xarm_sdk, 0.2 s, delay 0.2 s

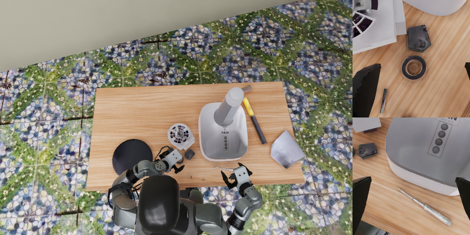R 176 -277 180, 74 32 -59, 40 -92 -1, 82. L 228 -35 123, 38 -55 -74, -81 -58 1, 82. Camera 66 -42 1169, 34 1 -94, 0 -100 -1
right.set_servo_cartesian([175.6, -277.0, 180.4, -179.0, -53.7, 22.5])
right.set_gripper_position(850)
left.set_servo_cartesian([228.0, -34.7, 122.5, 179.1, -41.8, -53.7])
left.set_gripper_position(850)

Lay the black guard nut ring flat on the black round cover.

left.set_servo_cartesian([237.8, -41.1, 57.9, 180.5, -41.3, -53.9])
left.set_gripper_position(756)
